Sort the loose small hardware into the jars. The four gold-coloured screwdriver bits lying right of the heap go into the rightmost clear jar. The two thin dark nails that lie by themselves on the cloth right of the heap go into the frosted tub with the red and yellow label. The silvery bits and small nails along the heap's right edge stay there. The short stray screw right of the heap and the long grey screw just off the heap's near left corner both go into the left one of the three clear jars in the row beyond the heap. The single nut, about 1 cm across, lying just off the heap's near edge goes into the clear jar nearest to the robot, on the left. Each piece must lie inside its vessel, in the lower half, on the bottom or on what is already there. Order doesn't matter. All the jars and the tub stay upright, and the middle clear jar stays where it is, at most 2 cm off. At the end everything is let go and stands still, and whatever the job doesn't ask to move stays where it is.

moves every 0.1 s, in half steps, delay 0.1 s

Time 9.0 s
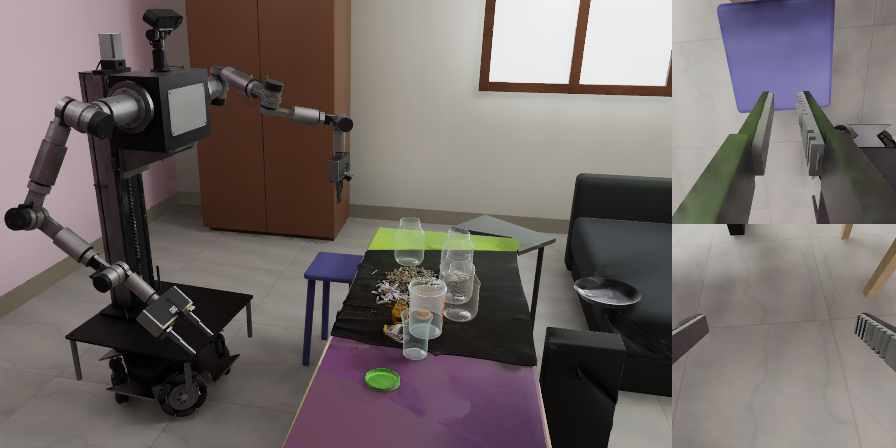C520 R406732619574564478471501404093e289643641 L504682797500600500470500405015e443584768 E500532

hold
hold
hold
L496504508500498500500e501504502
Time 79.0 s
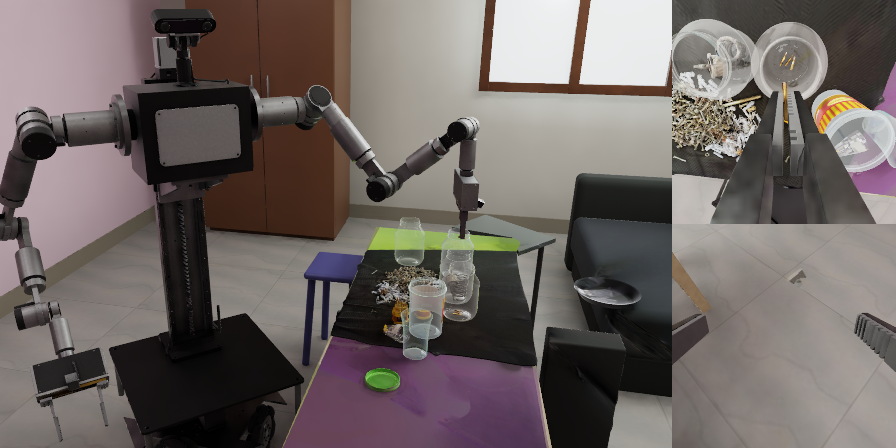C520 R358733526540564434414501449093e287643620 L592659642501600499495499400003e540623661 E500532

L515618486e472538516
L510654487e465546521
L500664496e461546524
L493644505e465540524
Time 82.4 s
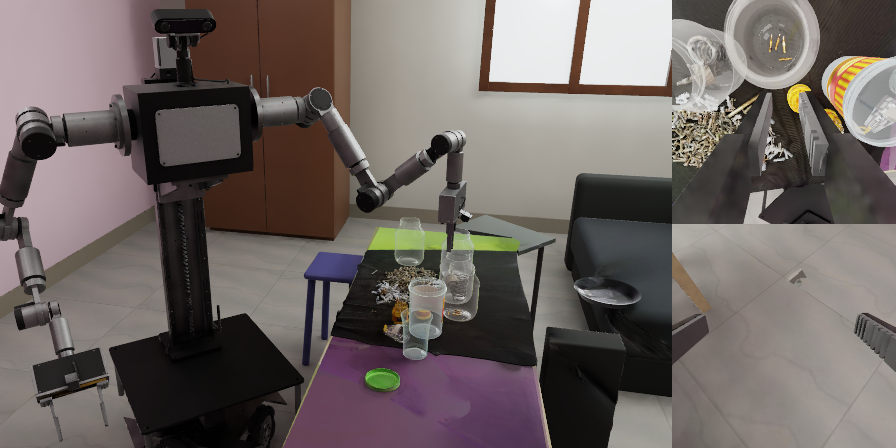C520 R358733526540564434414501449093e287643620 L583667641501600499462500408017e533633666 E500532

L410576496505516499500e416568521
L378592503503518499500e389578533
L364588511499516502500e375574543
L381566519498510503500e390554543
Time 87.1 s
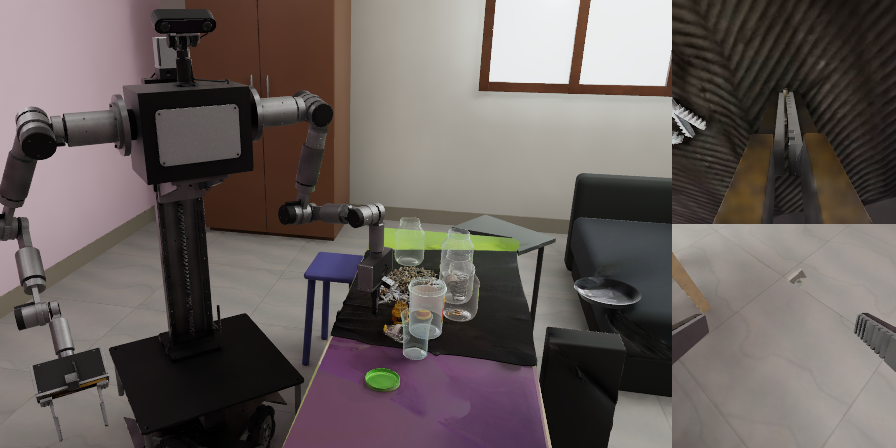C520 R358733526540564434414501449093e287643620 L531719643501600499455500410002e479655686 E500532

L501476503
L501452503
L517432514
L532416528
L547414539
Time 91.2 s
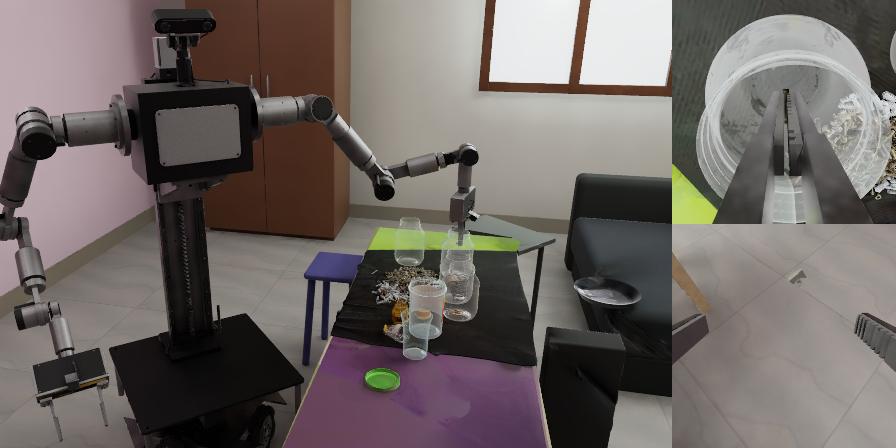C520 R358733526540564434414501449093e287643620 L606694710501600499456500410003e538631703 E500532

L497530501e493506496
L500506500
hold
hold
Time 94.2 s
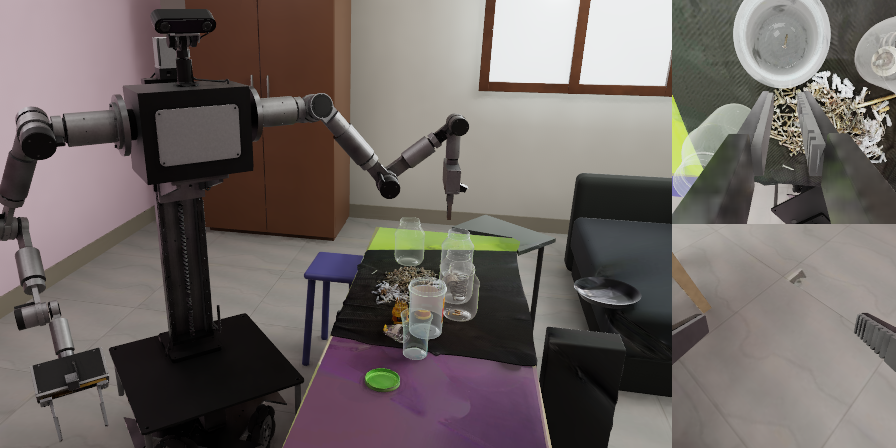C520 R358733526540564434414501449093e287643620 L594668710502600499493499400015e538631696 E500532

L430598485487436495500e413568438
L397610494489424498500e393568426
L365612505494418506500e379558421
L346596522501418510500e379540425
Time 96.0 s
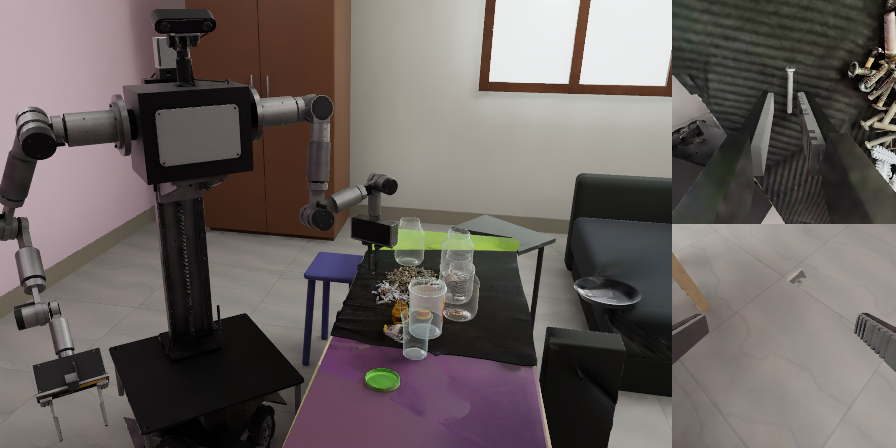C520 R358733525540564434414501449093e287643620 L534716714501600500582500443015e484650667 E500532

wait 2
L502502501
L502504501
L502504501
L503504499500502500500
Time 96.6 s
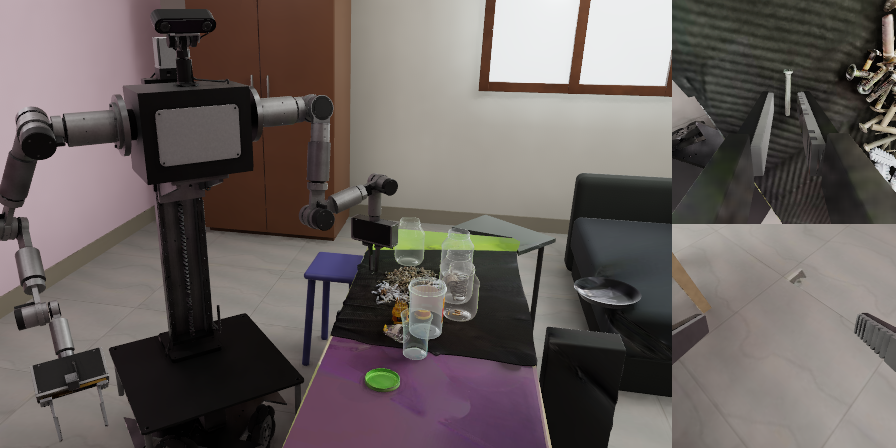C520 R358733525540564434414501449093e287643620 L534716714501600500582499443015e484650668 E500532

L503504499
L502504501
L503504502500502500500
L503504502
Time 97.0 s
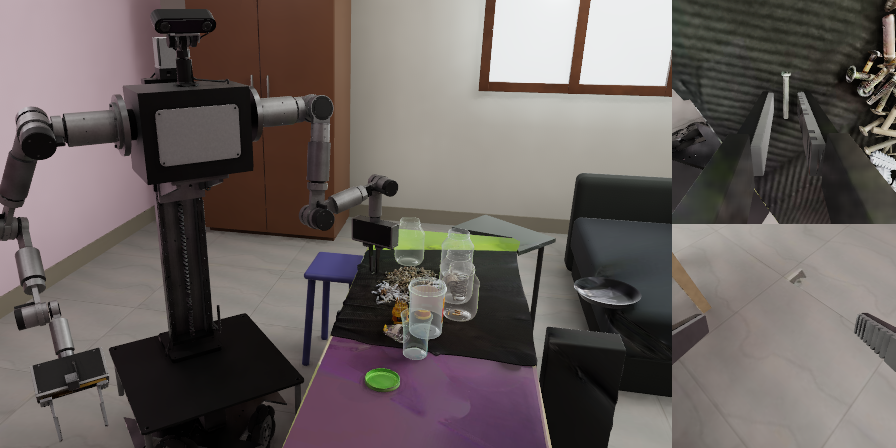C520 R358733525540564434414501449093e287643620 L535717714501600500582499442015e484650668 E500532

hold
L500504500
L500506500
L500504500
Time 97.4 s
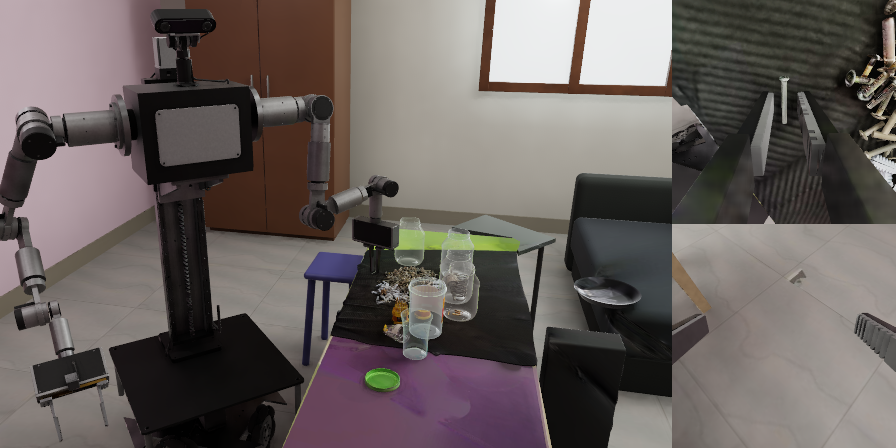C520 R358733525540564434414501449093e287643620 L535718714501600500581499442015e484651668 E500532

L500504500
L502504501
hold
hold
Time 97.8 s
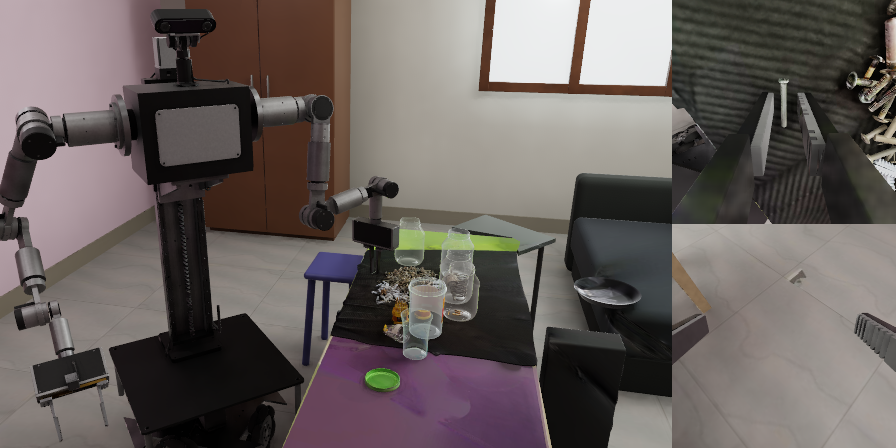C520 R358733525540564434414501449093e287643620 L535719714501600500581499442015e484651668 E500532

hold
hold
L500500500500502500484
L500500500500502500484
L500500500500500500494
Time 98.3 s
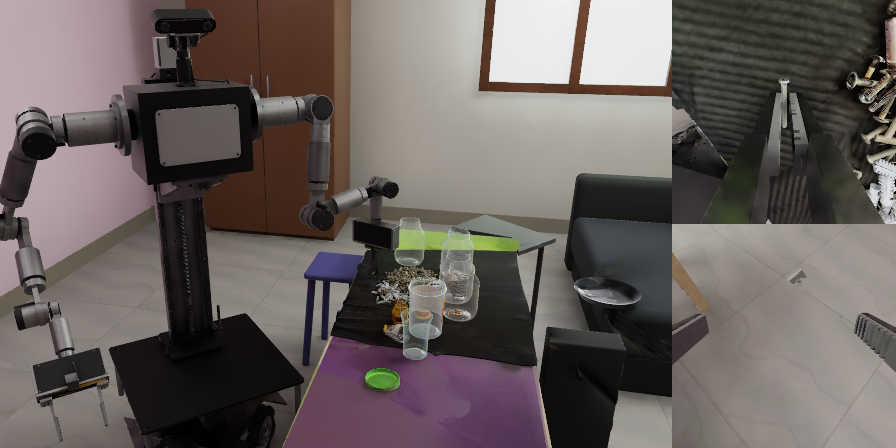C520 R358733525540564434414501449093e287643620 L535719714501600500581499441002e484651668 E500532

hold
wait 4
L504482500
L512462500
L538446499
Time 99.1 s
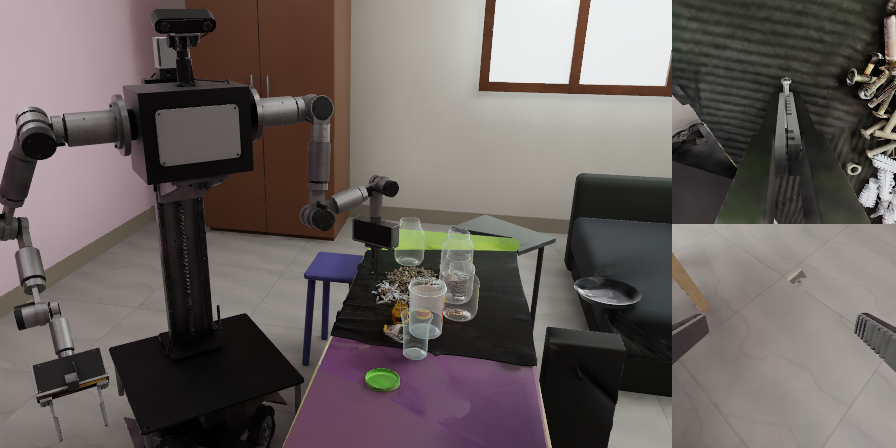C520 R358733525540564434414501449093e287643620 L535717714500600500581500441002e485651669 E500532

L560436496
L568428495
L571426497
L573426498
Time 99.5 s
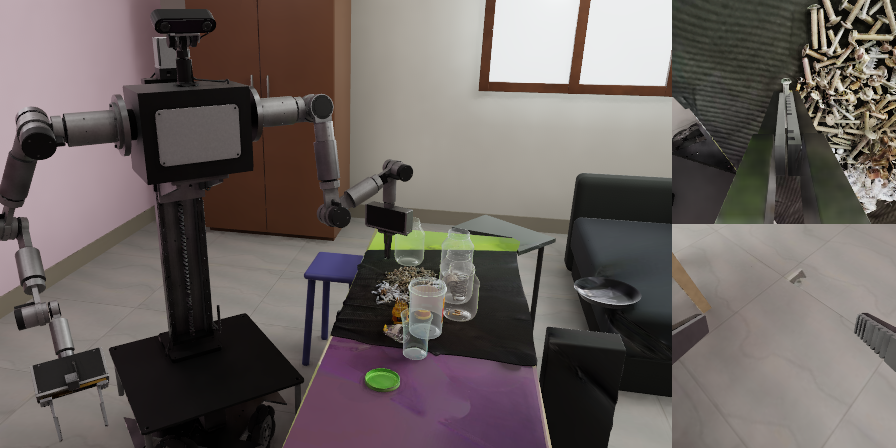C520 R358733525540564434414501449093e287643620 L548703714500600500581500441002e499650672 E500532

L573426498
L573424498
L571426497
L557442498
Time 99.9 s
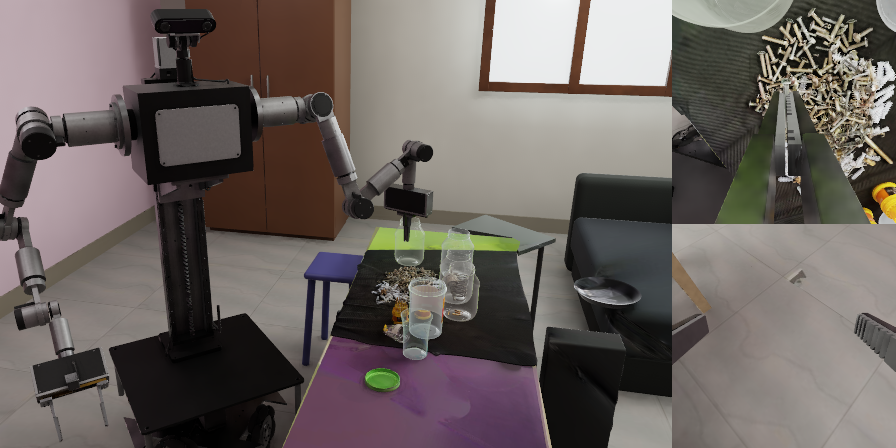C520 R358733525540564434414501449093e287643620 L563687713501600500581500441002e517645675 E500532

L542456499
L522476499
L504494500
hold
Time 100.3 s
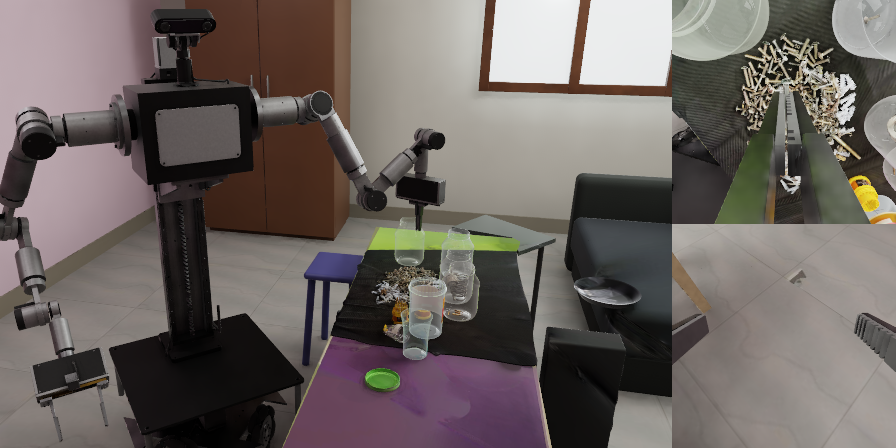C520 R358733525540564434414501449093e287643620 L571679713501600500581499441002e527640677 E500532

hold
L513498498e506496501
L542494495500502500499e524486507
L574488492499504497499e541472512
L597480492e557460517
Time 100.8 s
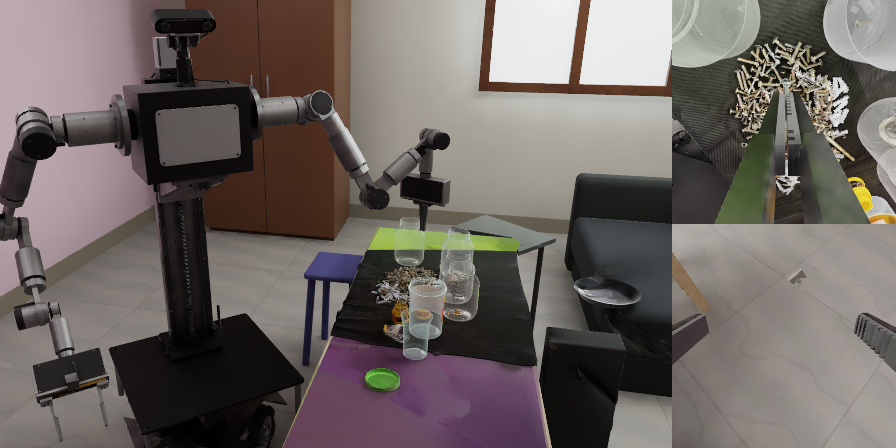C520 R358733525540564434414501449093e287643620 L576679712501600500580499440002e530638679 E500532

L603476493e563450523
L595476495e559448525
L582474502500498500499e552448526
L562478504e541456521
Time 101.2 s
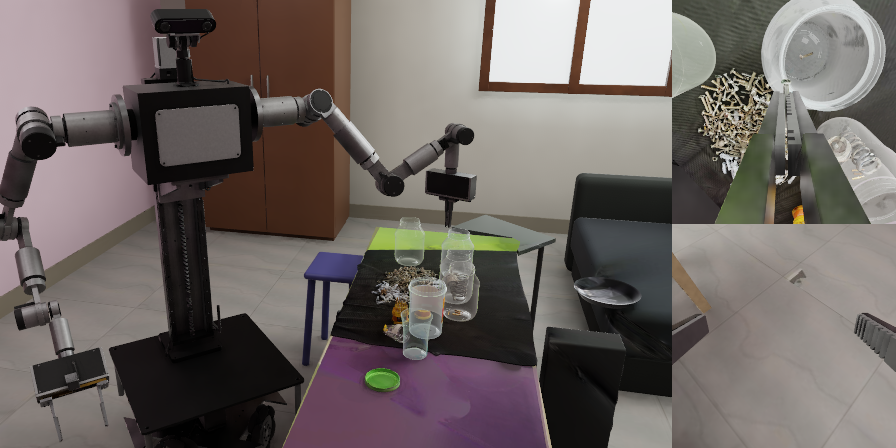C520 R358733525540564434414501449093e287643620 L597674711501600500580499440002e541629683 E500532

L536486505502498501499e524472514
L512494503e509490505
hold
hold
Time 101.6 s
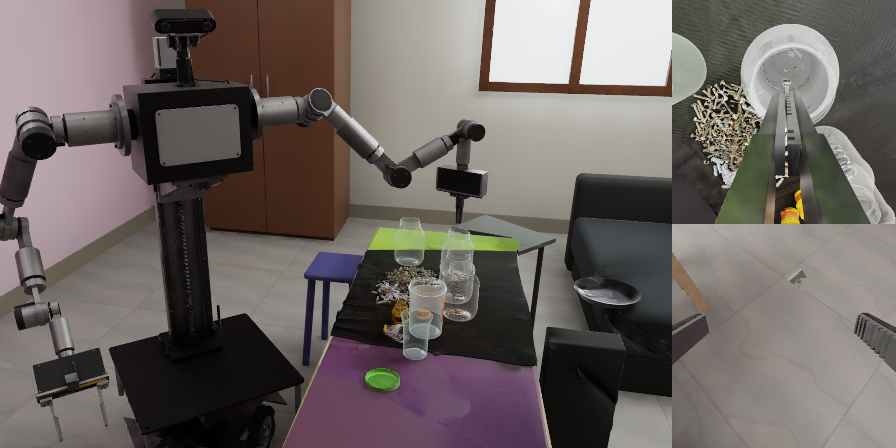C520 R358733525540564434414501449093e287643620 L603672711501600500581500441002e546623686 E500532

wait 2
L503516499e496506500
L508560498e486518504
L513604498e475530507
L505626499e469534510
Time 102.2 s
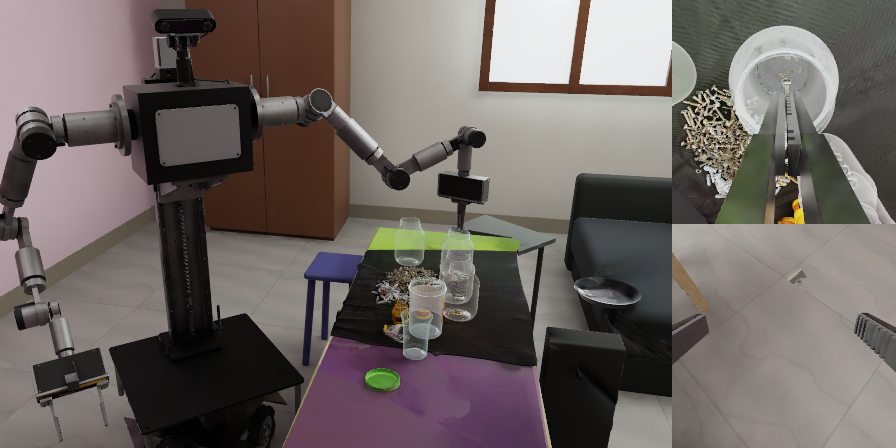C520 R358733525540564434414501449093e287643620 L606680711501600500581499441002e545625686 E500532

L496616500e471532511
L495578501e479522509
L497530501e491508504
L498506499
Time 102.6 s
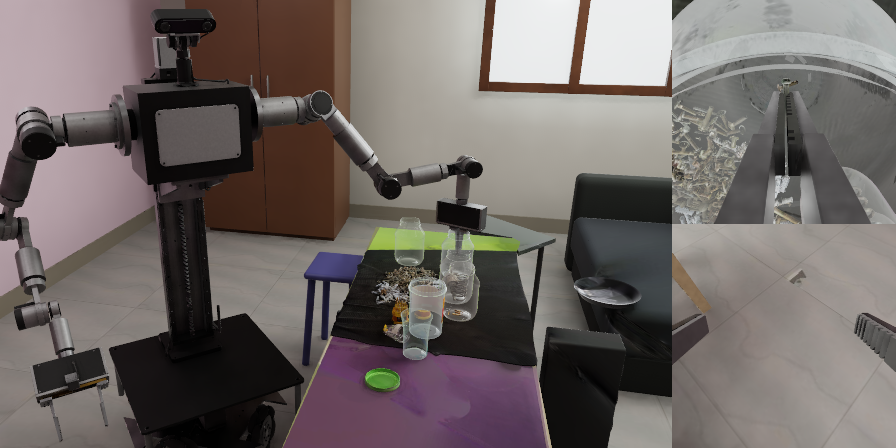C520 R358733525540564434414501449093e287643620 L605701710501600500580500441002e539631688 E500532

hold
hold
hold
L500500500500500500520
L500500500500500500520
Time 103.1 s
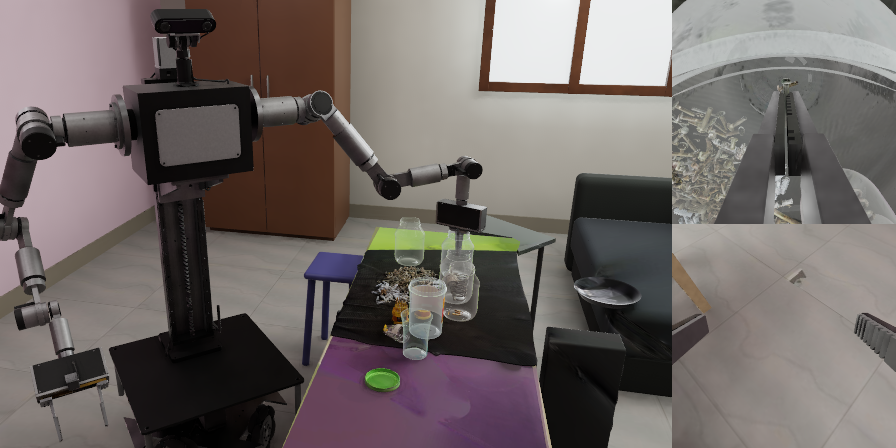C520 R358733525540564434414501449093e287643620 L605701710501600500581499441008e539631688 E500532

L500500500500500500513
hold
hold
hold
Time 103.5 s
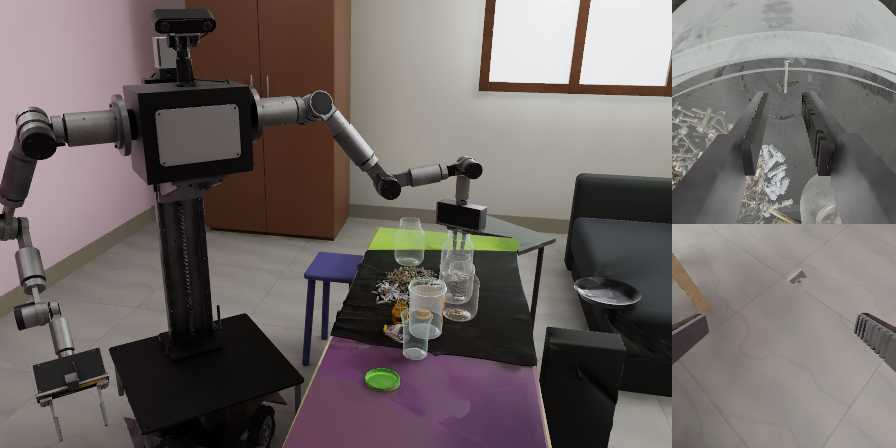C520 R358733525540564434414501449093e287643620 L605701710501600500581499441021e539631688 E500532

hold
L500478500
L500458500
L499432502
L500412500
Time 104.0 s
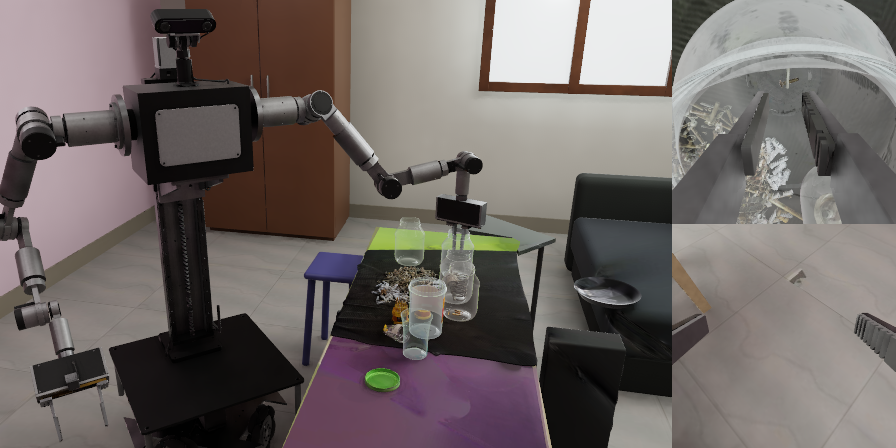C520 R358733525540564434414501449093e287643620 L604695711500600500581500441021e540630687 E500532

L500422500
L498438499
L489446498500512500500
L481452496500524500500
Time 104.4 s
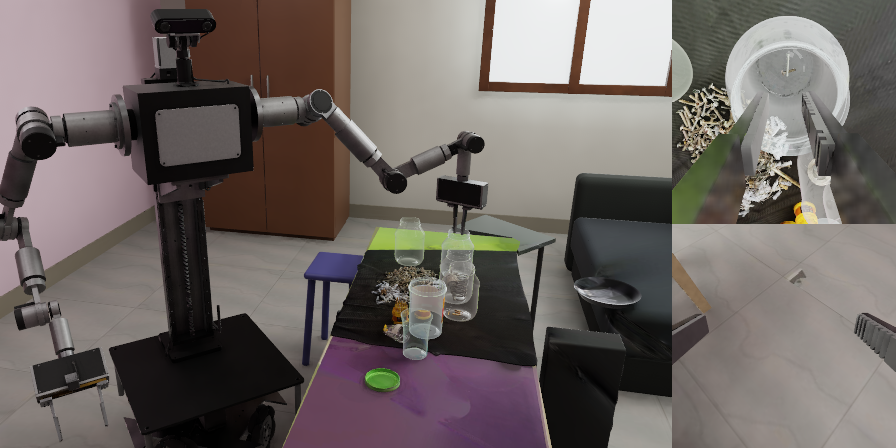C520 R358733525540564434414501449093e287643620 L603678711501600500578500438021e543627687 E500532

L473458494500528500500
L467460493500532500500
L468464495500530500500
L468468495500528500500
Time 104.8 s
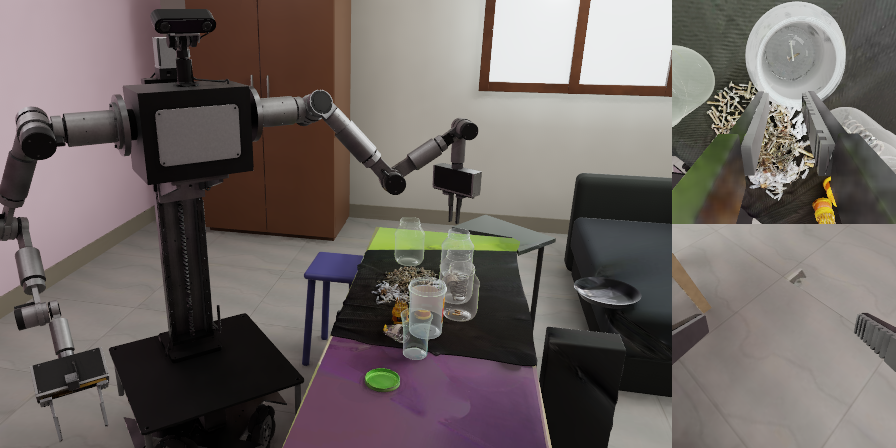C520 R358733525540564434414501449093e287643620 L598669709501600500565499424021e543627688 E500532

L481482496500516500500
L496496500
hold
hold
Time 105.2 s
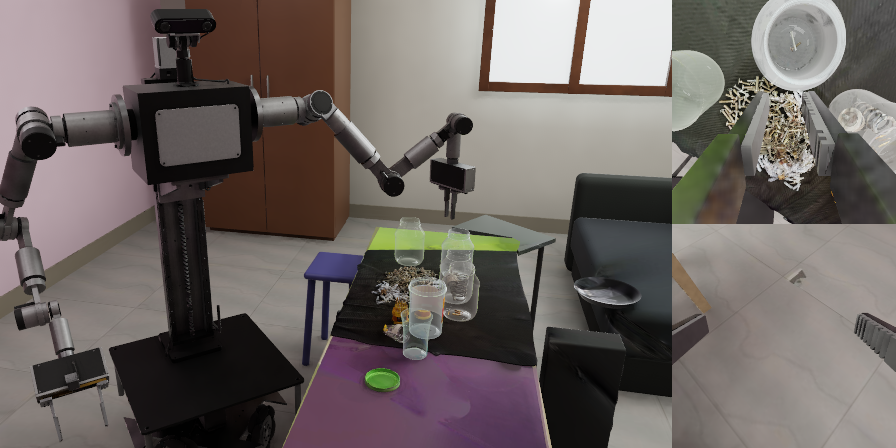C520 R358733525540564434414501449093e287643620 L595666709501600500557499418021e541629689 E500532

L495510497500506500500e491508499
L481534489504518500500e469532498
L459566479508534498500e435558497
L431592472509550501500e401578500
L401604471508560502500e374582510
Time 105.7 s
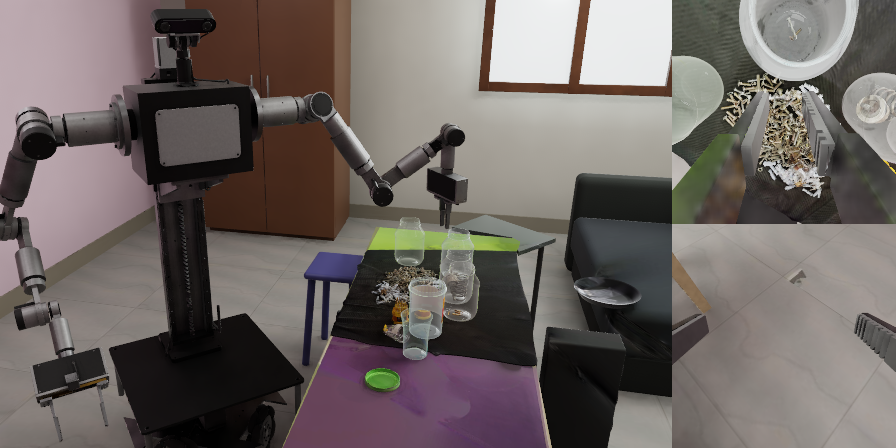C520 R358733525540564434414501449093e287643620 L589676706503600503540502408021e531637689 E500532

L373608468504562505500e347578517
L353598470500562504500e331562525
L342582478496558507500e326542529
L346558482494550506500e338518529
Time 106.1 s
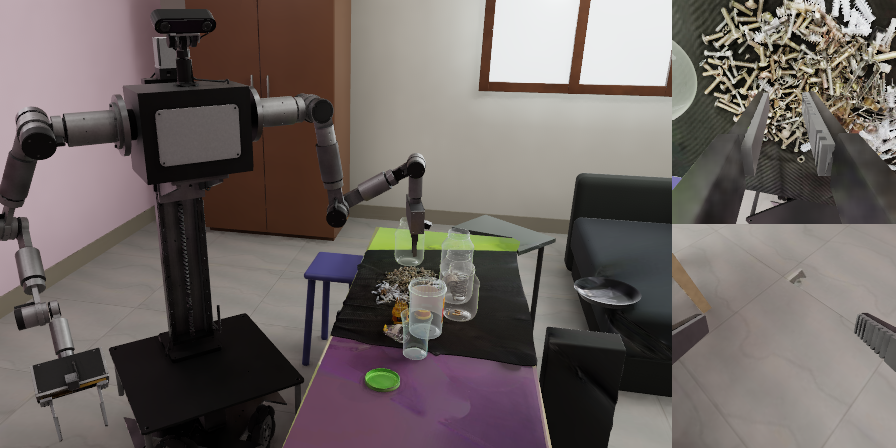C520 R358733526540564434414501449093e287643620 L562697699503600504493505400021e500652692 E500532

L364536488494540506500e358502526
L395518490494528503500e395492518
L439508497496516502500e437492512
L477502500e479496504
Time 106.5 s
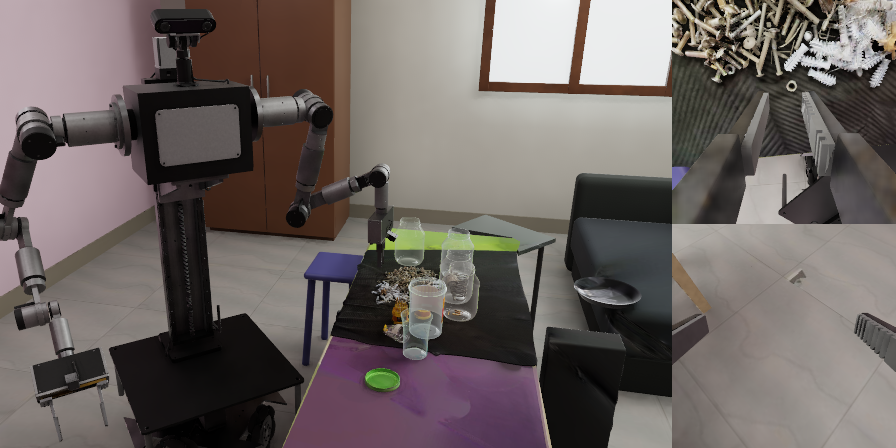C520 R358733526540564434414501449093e287643620 L537704697501600500466500406021e474653697 E500532

hold
hold
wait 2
L503524499e489498498
L503570499e472496496
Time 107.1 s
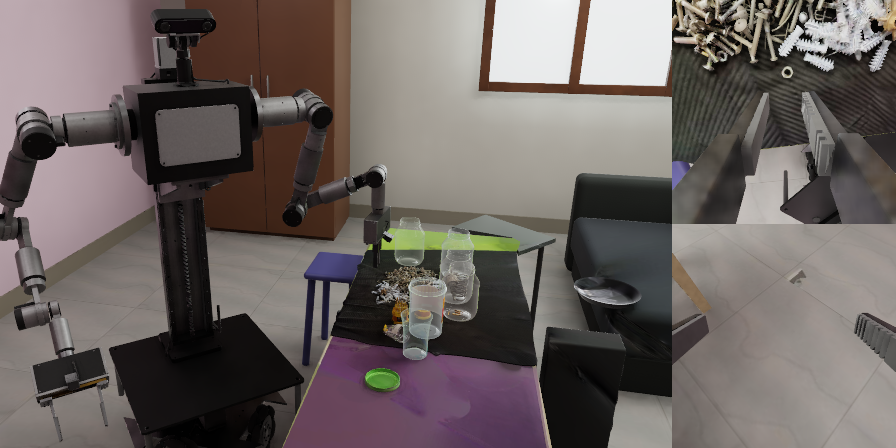C520 R358733526540564434414501449093e287643620 L536705696501600500465500406021e471653698 E500532

L497578501e469494498
L495538501e482496499
L497506501
hold
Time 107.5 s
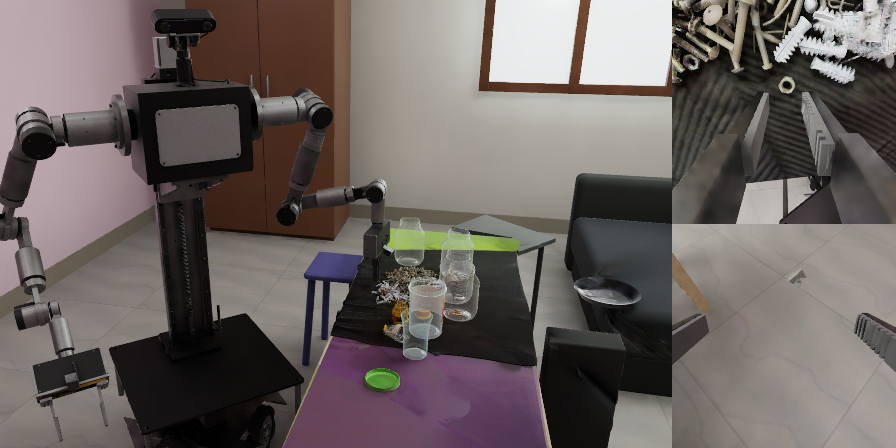C520 R358733526540564434414501449093e287643620 L535716696500600499465500406021e467652697 E500532

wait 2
L500502500
L503504499
L503504499
L501504498
L501504498
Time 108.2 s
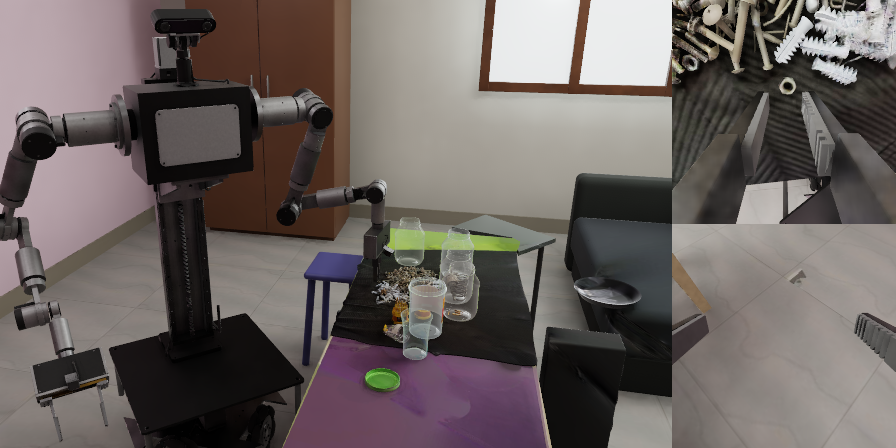C520 R358733526540564434414501449093e287643620 L535717696500600500465500406021e467652697 E500532

L503504499
L503504499
L501504498
hold
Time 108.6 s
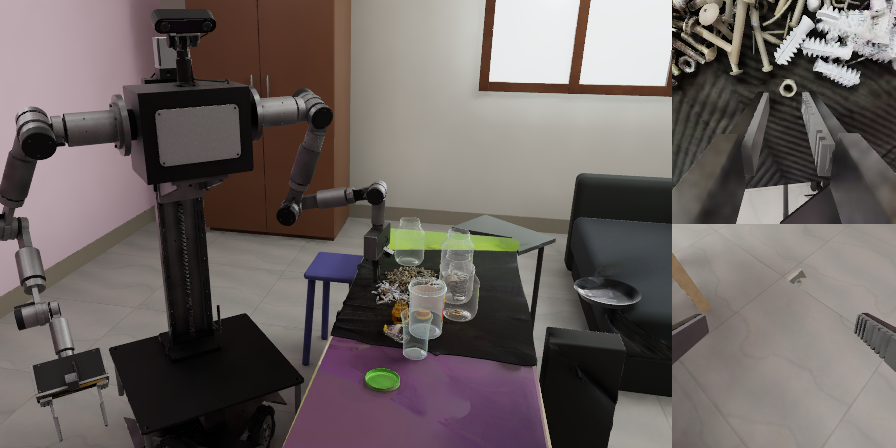C520 R358733526540564434414501449093e287643620 L536718696500600500465500406021e467652697 E500532

L500504500
L500506500
L500504500
L500504500
